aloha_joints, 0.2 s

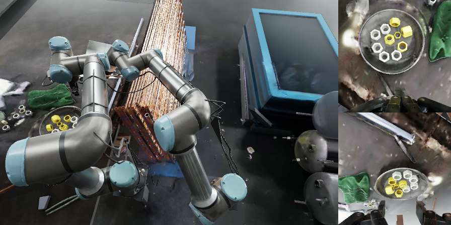R joints 131 -48 53 -107 -47 -70, 410 518 244, -33 61 -72, -89 -45 4, 54. L joints 112 -91 100 -97 -80 81, 371 589 241, -9 15 -98, 87 50 0, 1. Camera -164 45 1037, 51 4 -86, 11 -99 2
[1.949, -1.588, 1.743, -1.691, -1.399, 1.421, 0.01, 2.279, -0.835, 0.933, -1.867, -0.822, -1.228, 0.62]

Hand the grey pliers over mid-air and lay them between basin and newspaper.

[1.951, -1.593, 1.749, -1.694, -1.400, 1.423, 0.46, 2.280, -0.834, 0.932, -1.868, -0.822, -1.227, 0.62]
